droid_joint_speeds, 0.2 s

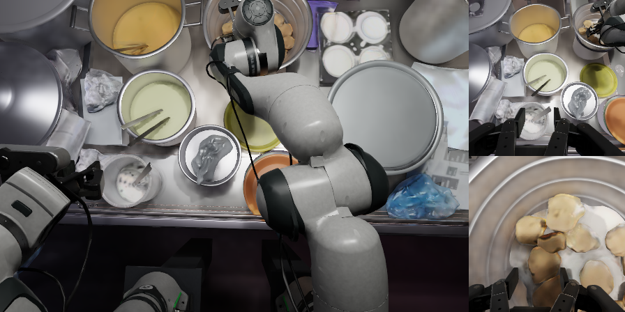R joints 11 66 5 -64 -5 149 -2, 816 -5 201, 32 10 -94, 31 -95 0, 62. L joints 14 -65 -2 -163 -9 126 17, 345 274 593, 48 2 -88, -2 -100 -3, 44. Camera 307 -11 1113, 13 2 -99, 3 -100 -1

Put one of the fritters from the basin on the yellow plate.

[-0.01, 0.13, 0.01, 0.20, 0.00, -0.08, -0.02, 0.32, 0.00, 0.00, 0.00, 0.00, 0.00, 0.00, 0.00, 0.50]
